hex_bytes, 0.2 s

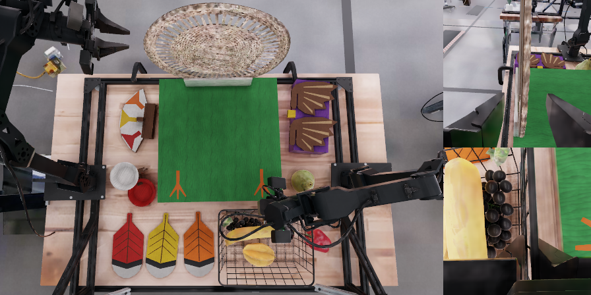R 134 794 -89, -44 88 -18, 0 20 98, 2. L -230 568 337, 95 31 0, 1 -3 -100, 32. Camera 920, 1 99 13, 100 -1 0

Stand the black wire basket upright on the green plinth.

8457DC787800800800FFF8008008008008008009A9
